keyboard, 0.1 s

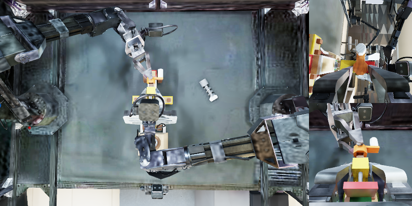R -21 528 52, 1 48 88, 100 0 -1, 27. L -26 530 107, 51 5 -86, 5 -100 -3, 25. Camera 700, -2 100 4, 100 2 0

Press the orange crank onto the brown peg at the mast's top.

R> w1 x27 L> w1 x25
